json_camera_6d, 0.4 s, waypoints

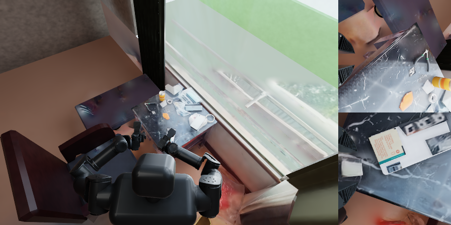R -16 290 1392, 9 38 92, 84 47 -28, 47. L -212 160 1343, 2 -12 99, 100 8 -1, 19. Camera 1354, 3 -54 -84
{"right": {"position": [-0.016, 0.290, 1.392], "rotation": [0.538, -0.795, 0.279, 0.838, 0.470, -0.276], "gripper": 0.047}, "left": {"position": [-0.212, 0.160, 1.343], "rotation": [0.074, -0.990, -0.122, 0.997, 0.076, -0.013], "gripper": 0.019}}

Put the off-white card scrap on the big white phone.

{"right": {"position": [-0.016, 0.291, 1.392], "rotation": [0.540, -0.795, 0.278, 0.837, 0.471, -0.279], "gripper": 0.047}, "left": {"position": [-0.212, 0.160, 1.343], "rotation": [0.076, -0.990, -0.121, 0.997, 0.078, -0.014], "gripper": 0.019}}
